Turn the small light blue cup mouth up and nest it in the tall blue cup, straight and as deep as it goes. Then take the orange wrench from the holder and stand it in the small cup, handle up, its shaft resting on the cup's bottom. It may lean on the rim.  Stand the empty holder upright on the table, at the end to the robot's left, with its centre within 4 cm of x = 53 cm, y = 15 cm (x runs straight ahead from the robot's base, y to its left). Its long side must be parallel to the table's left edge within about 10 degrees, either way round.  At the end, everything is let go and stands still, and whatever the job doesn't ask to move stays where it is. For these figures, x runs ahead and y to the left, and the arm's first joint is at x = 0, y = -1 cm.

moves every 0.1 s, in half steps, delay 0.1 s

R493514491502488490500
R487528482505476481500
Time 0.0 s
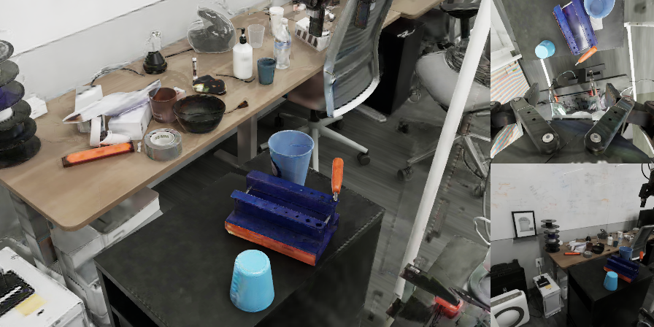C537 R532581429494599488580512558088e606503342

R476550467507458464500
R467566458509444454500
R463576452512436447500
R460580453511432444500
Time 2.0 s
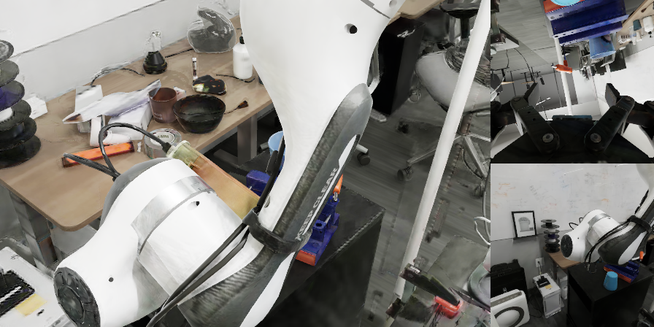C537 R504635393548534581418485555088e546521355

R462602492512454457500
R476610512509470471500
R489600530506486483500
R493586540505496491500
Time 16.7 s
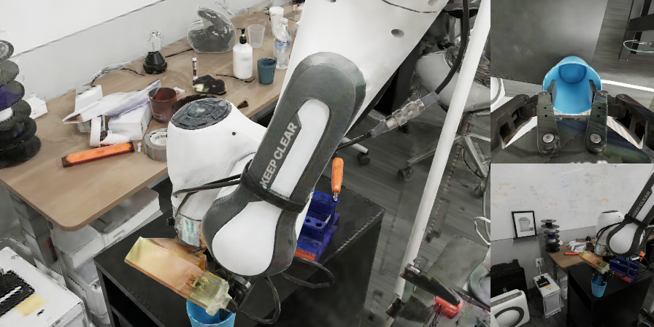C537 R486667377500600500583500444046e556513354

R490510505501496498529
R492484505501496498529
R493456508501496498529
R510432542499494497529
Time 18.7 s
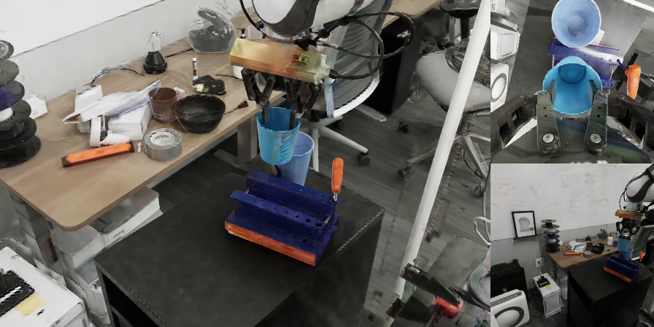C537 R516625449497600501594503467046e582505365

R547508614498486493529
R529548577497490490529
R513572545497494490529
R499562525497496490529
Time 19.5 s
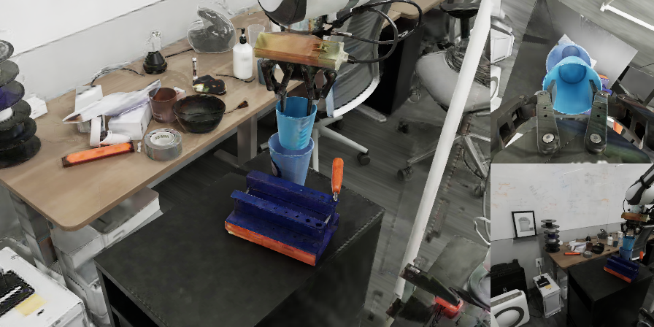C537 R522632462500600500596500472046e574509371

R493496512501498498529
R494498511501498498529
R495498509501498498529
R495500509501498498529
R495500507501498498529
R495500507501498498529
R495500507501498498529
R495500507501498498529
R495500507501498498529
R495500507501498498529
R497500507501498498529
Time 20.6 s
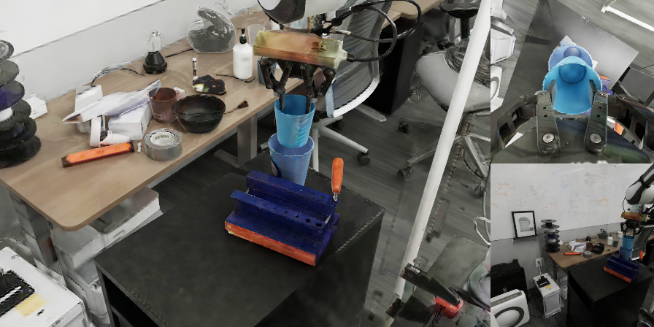C537 R521632463500600500596500473046e574509371

R500502506499500497529
R503502503499500497529
R504502501498500499529
R504500500498500499529
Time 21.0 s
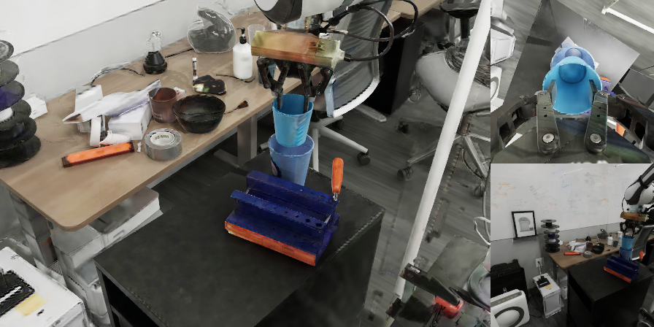C537 R521632464500600501596500473046e573510372

R504498500498500499529
R504498500498502499529
R504498500498502499529
R504500500498502499529
R506500500498502499529
R506526500498502499510
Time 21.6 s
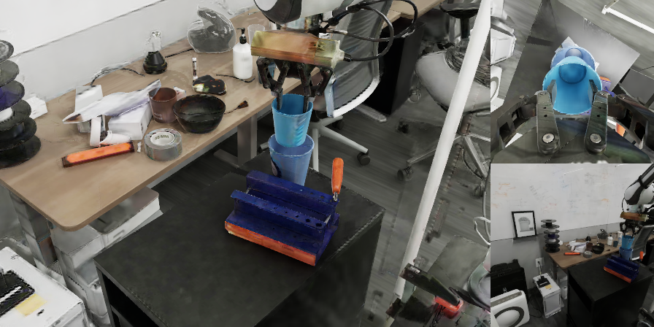C537 R521632464500600501596500473046e572510372

R504552501498500499510
R506582502501500498510
R505604504501500498510
R506604500501500498510
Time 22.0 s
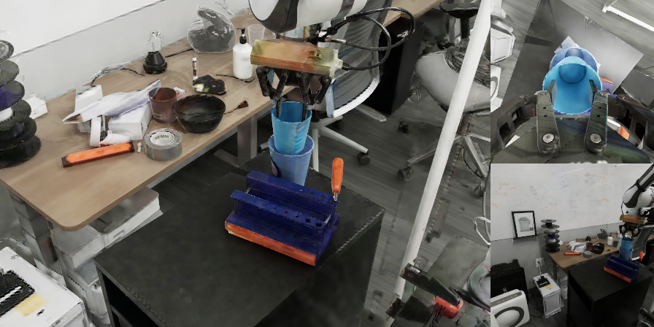C537 R521640464500600500596500473046e569512374

R504596500500500500510
R506576500500500500510
R506562500499502502510
R506550502501502503510
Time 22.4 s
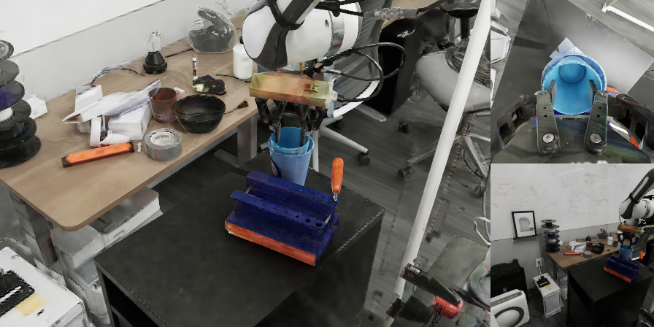C537 R521653464501600500596499473046e562517378

R504546501501500503510
R502530501501500503510
R501518498501500503510
R500506500501500503510
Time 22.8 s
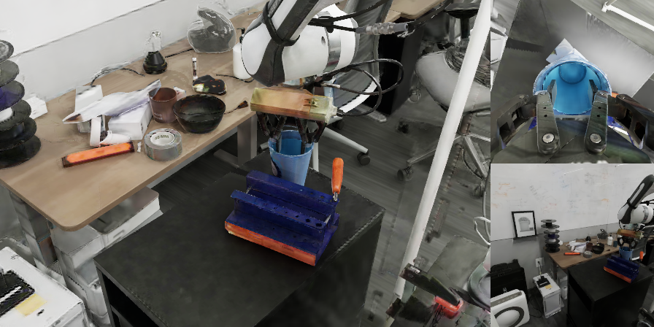C537 R521659464501600500596498473046e559519380

R500502500501500503510
R500502500501500503496
hold
hold
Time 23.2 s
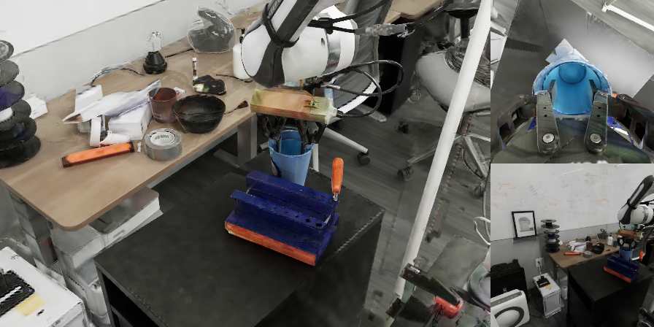C537 R521659464501600500596499473044e559519380

hold
hold
hold
hold
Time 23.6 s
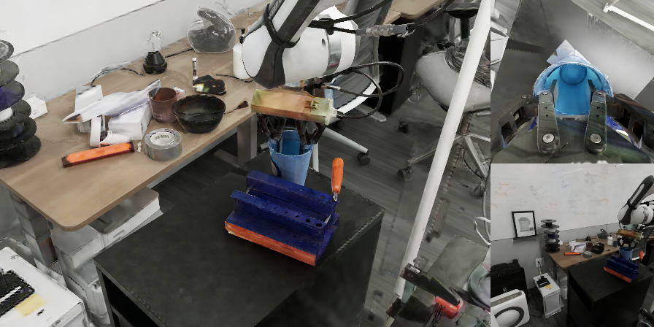C537 R521659464501600500596500473042e559520381

hold
hold
hold
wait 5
R505484493498500499484
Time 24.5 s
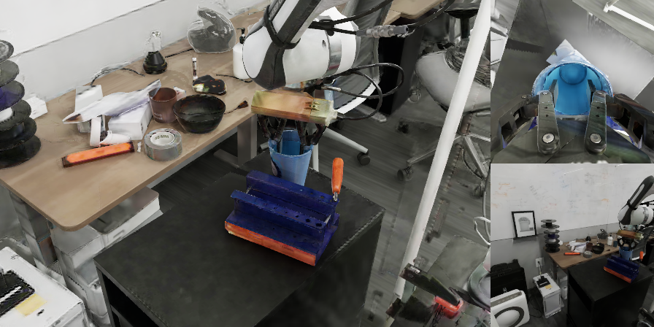C537 R521659464500600500596500473042e560519381

R507470488496500499484
R508446486496500499486
R510424485
R521394474496500494500
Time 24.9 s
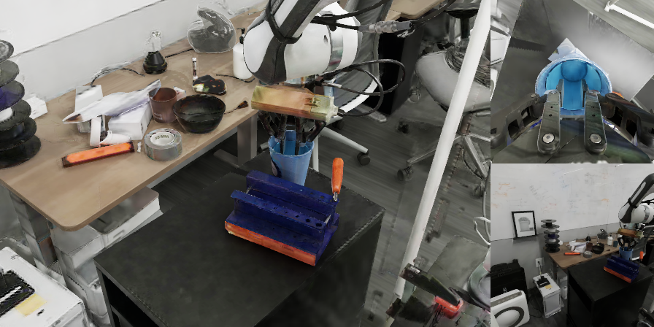C537 R521655464499600500596501474025e563517379

R528374459498500495500
R546382423498498495500
R563400391499496497500
R577420365499494497526
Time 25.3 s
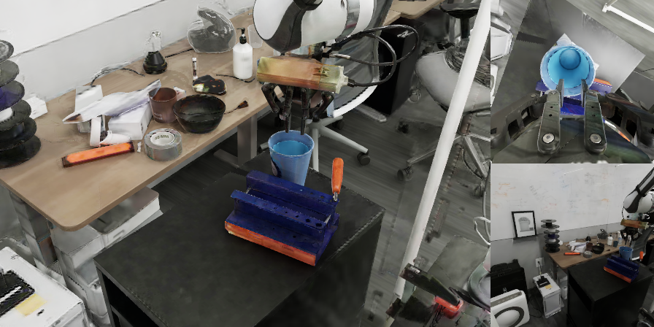C537 R524639458500600500597500476025e575510371

R584432352499492497526
R582450356500492500524
R577464365500494500515
R556500404499498502506
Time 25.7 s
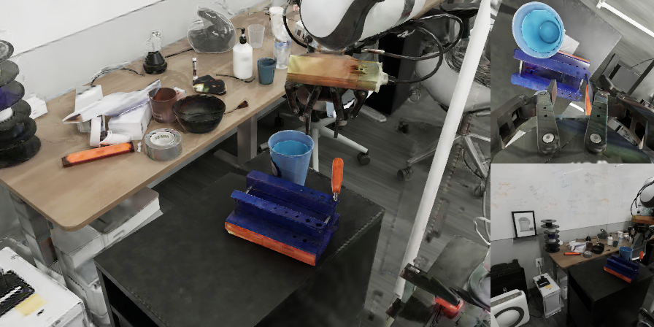C537 R535631439500600500598500482052e594504361

R537530441
R524532477
R515526501504504495500
R510514512504504495500
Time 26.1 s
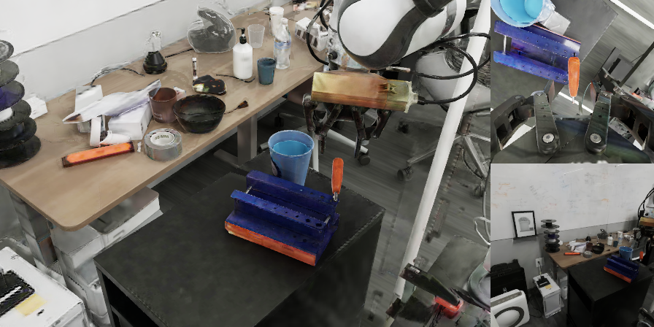C537 R539634430498600498599502484052e604503356

R506508517505504493500
R506506519504504495500
R506506519505504493500
R506506519505504493500
R506506517505504493500
R506506517504504495500
R506506517504504495500
R506506517504504495500
R506506517504504495500
R506506517504504495500
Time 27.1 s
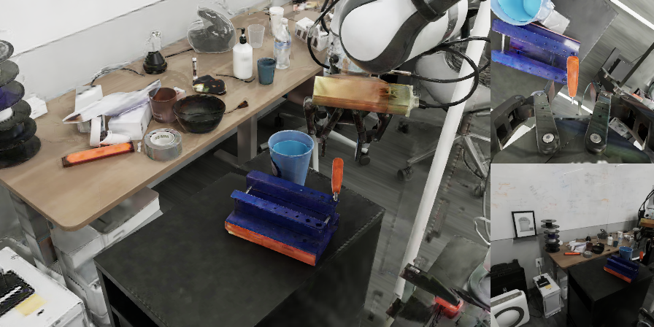C537 R539634430498600499599502484052e604503356

R505506515504504495500
R502506511502504494500
R499504508
R497502507
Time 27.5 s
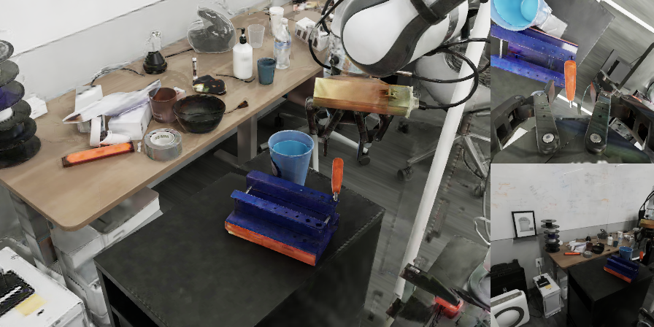C537 R540635431499600500598501482052e604503356

R497500507
R498498510
R499498508
R499498508
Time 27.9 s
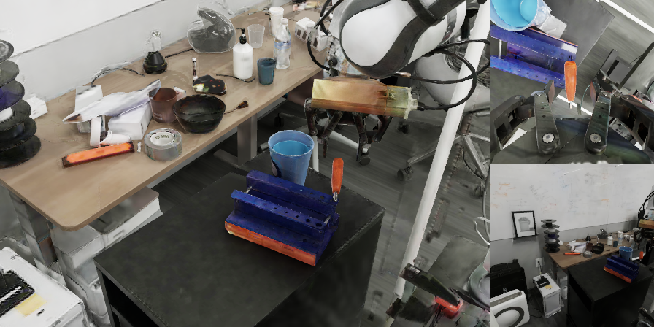C537 R540635431500600500598500482052e603503357

R500498506
R498498506
R498498506
R498498506
R498498506
R499498504
R500498504
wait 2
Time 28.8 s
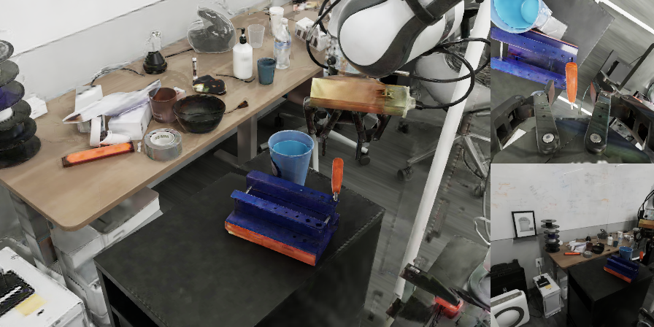C537 R539635432500600500598500482052e602503357

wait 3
R501518498
R501536498500498500500
R501550498
R498558499
R498556495
R496552494
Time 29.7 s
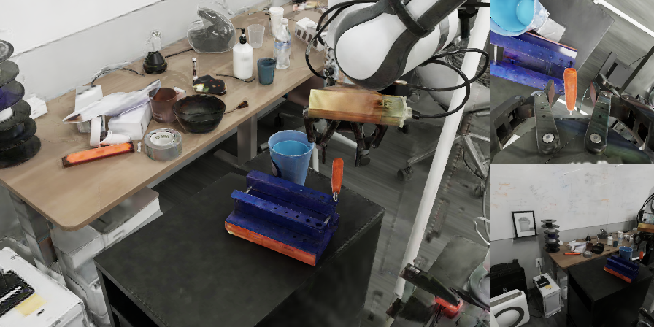C537 R540642433502600501598498482052e597503360

R496536494
R498522495498498506500
R498510495498498506460
R496504494498498506460
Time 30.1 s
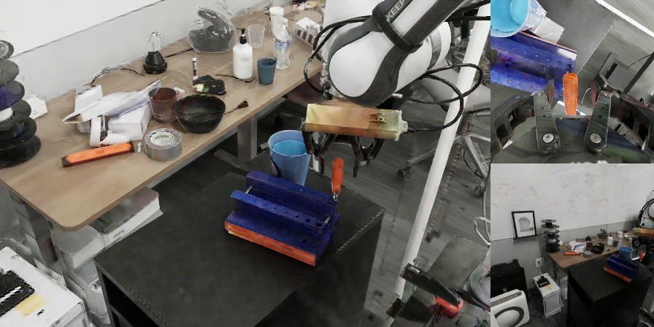C537 R540646433503600501598497482049e593504362

R496502494498498506460
R496502494498496506460
R496502494498496506469
R496502494498498506479
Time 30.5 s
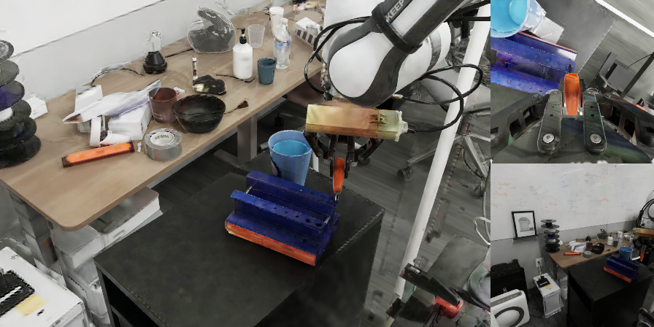C537 R540646433503600501598497482019e593504362

R499486485496498505481
R505470476494498504481
R504436472494498504481
R504404467494498504490
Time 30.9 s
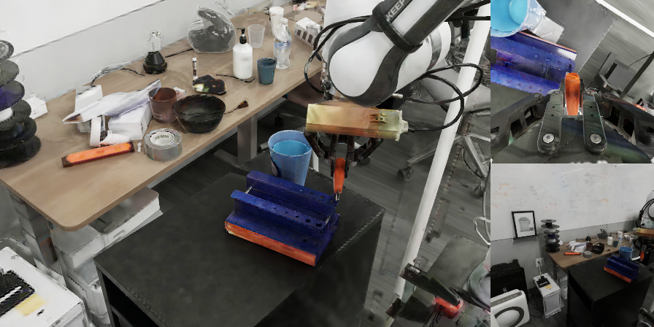C537 R540645432503600500598497482019e596503361

R504376467496498505490
R503358465
R503352469499502504490
R502352471500504504490e599512426
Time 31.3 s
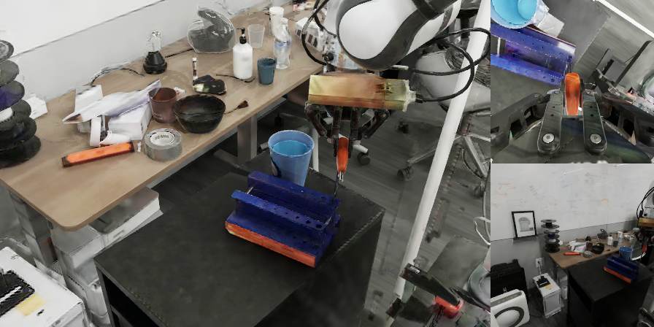C537 R539628430503600499598497483019e607503355

R483376500507526498490e536504450
R462398528514546492490
R438432556516566485490
R425460574519576479490
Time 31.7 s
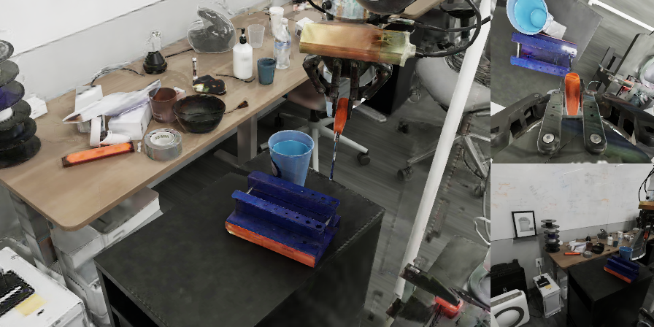C537 R535610432504600504594498465019e610504350

R417480590518580475490
R413490600519582473490
R411492605519584473490
R408490606518584475490
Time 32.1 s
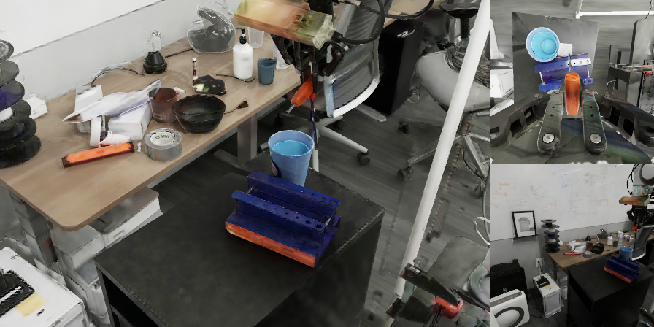C537 R523607444517598511571496430019e593504357

R412502602517580477490
R417514595517576479490
R442540568510552485490
R464560540504530489490
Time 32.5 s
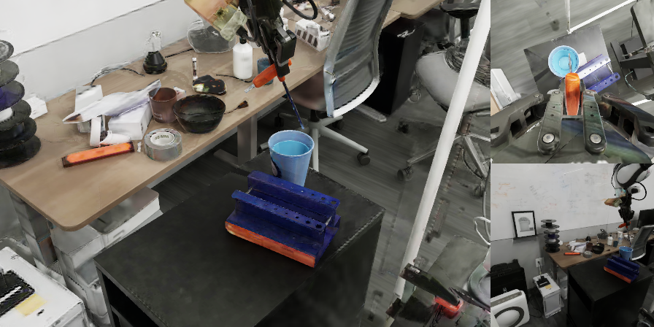C537 R511608457530595512539499408019e574508367

R482548514498514495490
R493524502496508499490
R496500499
R497488497496502505490
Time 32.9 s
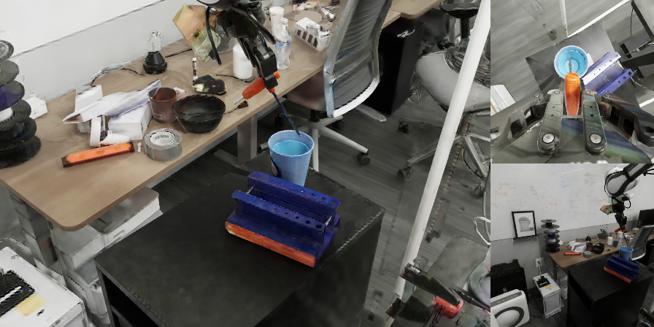C537 R509616460535593511534499406019e566512371

R498488495496500505490
R500490494494500504490
R501492492494500504490
R501494492494500504490
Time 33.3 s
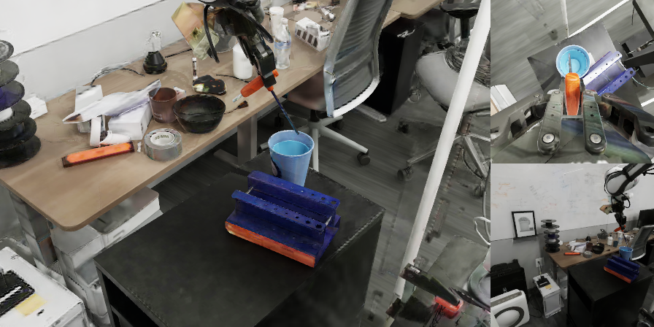C537 R509615460535593512534499406019e566512372

R502494490494500504490
R502494490494500504490
R502494490494500504490
R502494490494500504490
R502494490494500504490
R502494490494500504490
R500494489495500502490
R500492489
R501494492
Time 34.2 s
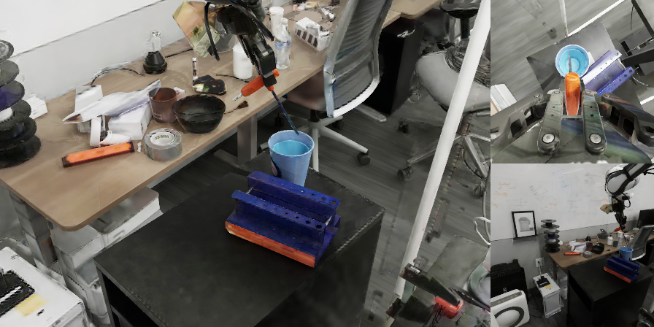C537 R509614460534594510533499406019e566512372

R500496494
R500498494
R500498494
R500498494
R502522494
R502548494
R506584496
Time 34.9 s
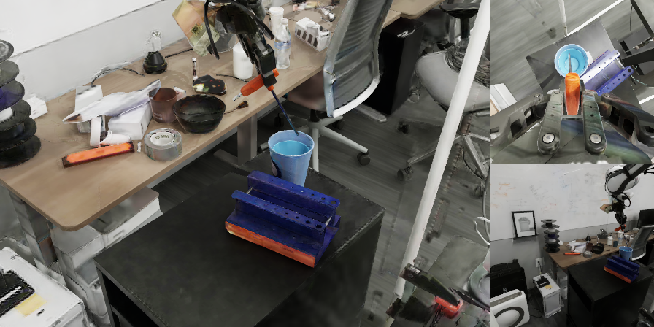C537 R509615459534594510533498406019e566513372

R504616500
R501620503
R500612504
R497588503
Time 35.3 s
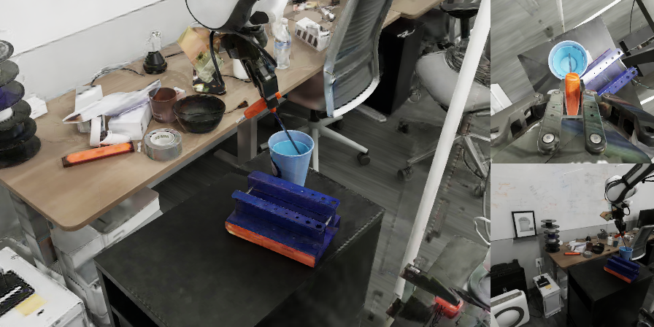C537 R511629459535593508534496406019e563515374

R495568502
R495556502
R495552502502502505490
R495542502502502505490
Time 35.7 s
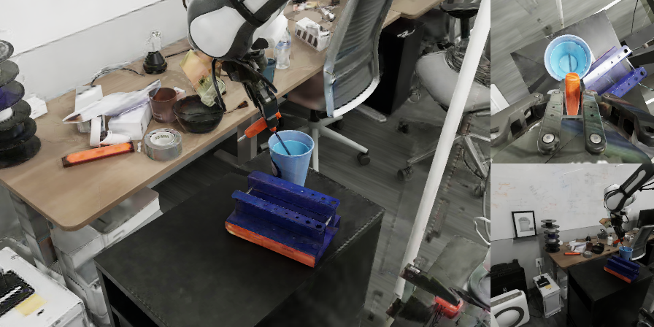C537 R511637459535593508535496406019e560517376

R495532502
R495522502
R495516502
R495514502503502503533
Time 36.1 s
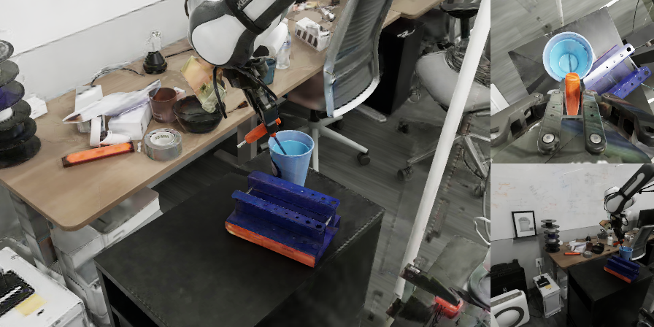C537 R511639459534594508534496406019e559518377

R496514500504502501533
R497512501502502501533
R497508501502502501524
R499508502502500501515
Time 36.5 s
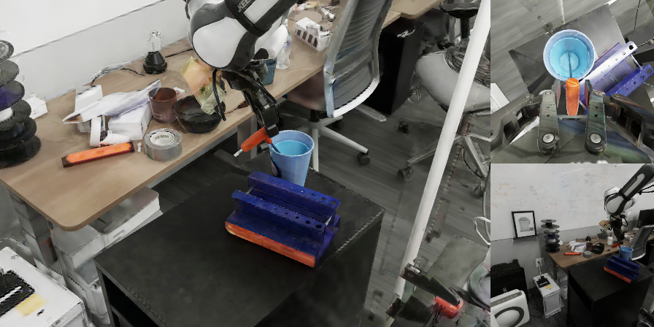C537 R510640459533594509534497406045e559518377

R499508502502500501507
R500508500
R500506500
R500506500
R500506500
R500506500
R500506500
R500506500
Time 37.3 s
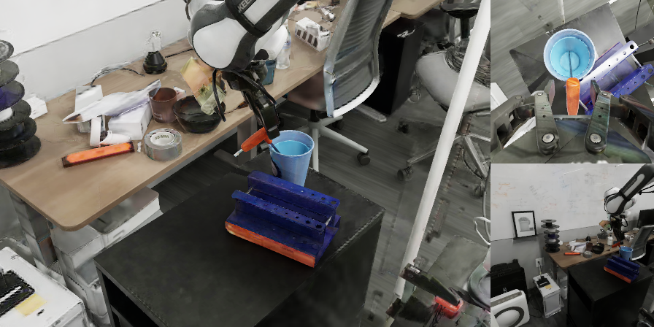C537 R510640459533594509534497406051e559518377

R500504500
hold
hold
hold
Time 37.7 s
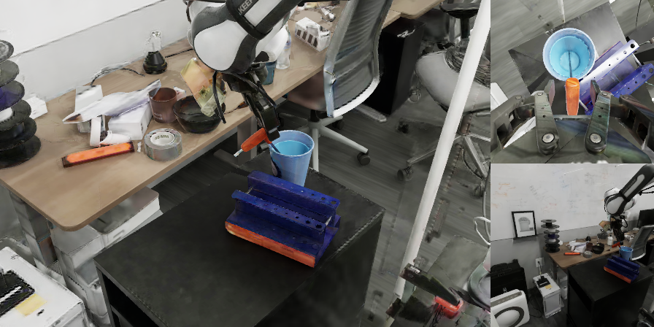C537 R510641459533594509534497406051e559517376

hold
R492474499
R482448495
R475424486498484499500
R475404476494470498500
R487422465488446498500
R504446461484430498500
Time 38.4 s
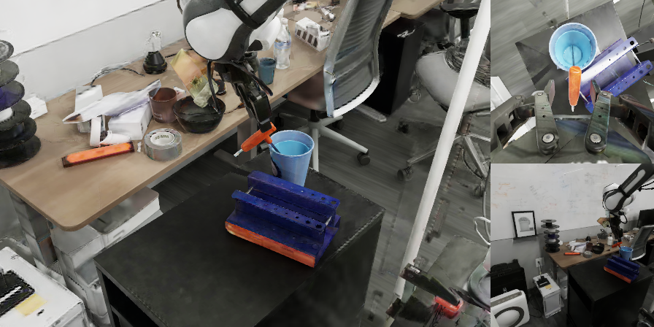C537 R504633457530595512544498410051e561516374

R520476458482418497500
R529496458484414498500
R529506458483410500500
R530508456483410500500
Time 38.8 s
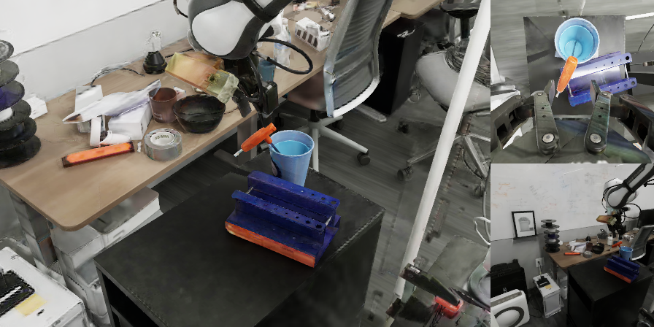C537 R504632452525596515575490435051e566512371

R529506458482410502500
R529504458484410503500
R528504459484410503500
R529506458484410503500
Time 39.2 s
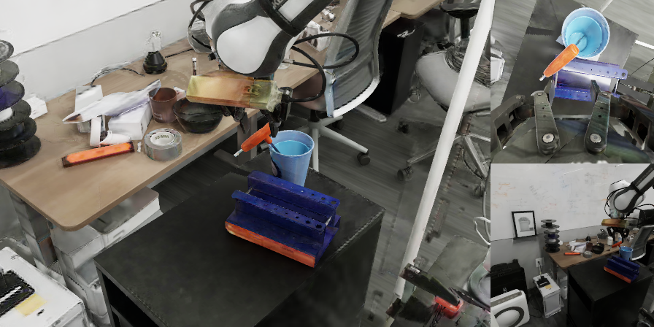C537 R506635446518597516596487474051e571509368

R527510457483410504500
R525512456481410504500
R521514455481410504500
R521516457481410504500
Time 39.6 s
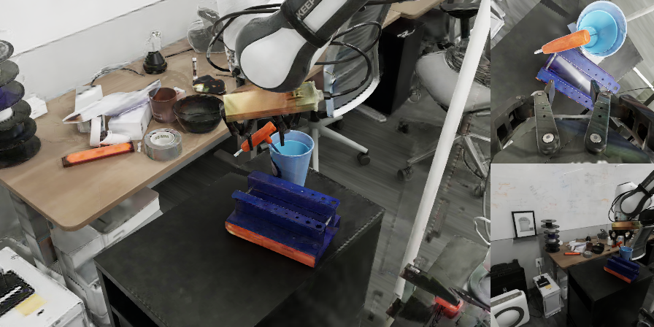C537 R509638441510598514597487519051e575508367

R519520456481412506500
R518522458481412506500
R518528458483412506500
R517534460483412504500
